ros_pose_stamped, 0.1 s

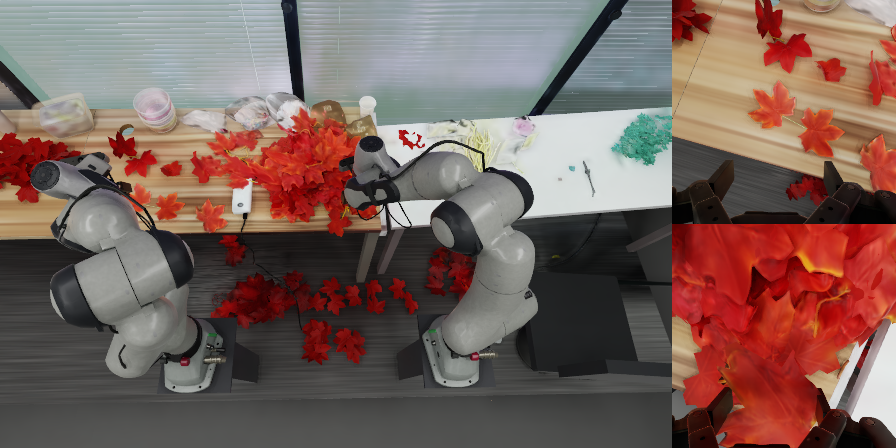R 483 -137 76, 0 1 -100, 37 -93 -1, 79. L 420 658 248, 37 10 -93, 26 -97 0, 87. Camera -175 -14 1323, 41 -3 -91, -2 -100 2
right_pose: {position: {x: 0.4834, y: -0.1374, z: 0.0765}, orientation: {x: -0.982, y: -0.188, z: -0.003, w: 0.004}}
right_gripper: {position: 0.0792}
left_pose: {position: {x: 0.4200, y: 0.6578, z: 0.2480}, orientation: {x: -0.973, y: -0.128, z: -0.192, w: 0.025}}
left_gripper: {position: 0.0872}

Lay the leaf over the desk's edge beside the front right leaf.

right_pose: {position: {x: 0.4831, y: -0.1773, z: 0.0895}, orientation: {x: -0.985, y: -0.175, z: 0.001, w: -0.001}}
right_gripper: {position: 0.0619}
left_pose: {position: {x: 0.4201, y: 0.6578, z: 0.2480}, orientation: {x: -0.973, y: -0.127, z: -0.192, w: 0.024}}
left_gripper: {position: 0.0878}
